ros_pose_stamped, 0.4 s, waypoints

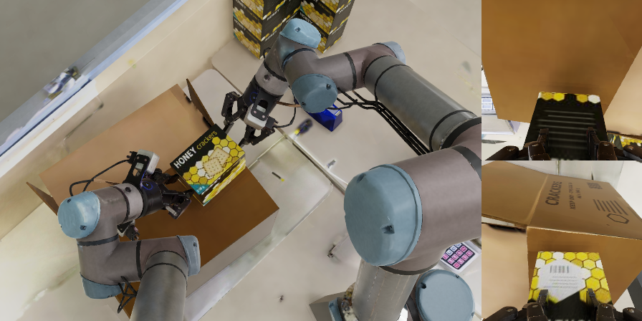R 522 -108 509, -15 62 -77, -97 -25 -1, 45. L 480 51 506, 9 -63 -77, 97 24 -9, 46. Camera 167 73 1574, 27 -15 -95, -49 -87 0
right_pose: {position: {x: 0.5221, y: -0.1083, z: 0.5092}, orientation: {x: -0.743, y: 0.577, z: 0.265, w: 0.212}}
right_gripper: {position: 0.0454}
left_pose: {position: {x: 0.4804, y: 0.0507, z: 0.5059}, orientation: {x: 0.566, y: 0.752, z: -0.238, w: 0.240}}
left_gripper: {position: 0.0462}

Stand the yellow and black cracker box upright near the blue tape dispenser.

right_pose: {position: {x: 0.5157, y: -0.1424, z: 0.5076}, orientation: {x: -0.727, y: 0.596, z: 0.262, w: 0.219}}
left_pose: {position: {x: 0.4847, y: 0.0135, z: 0.5071}, orientation: {x: 0.587, y: 0.736, z: -0.243, w: 0.235}}
left_gripper: {position: 0.0454}
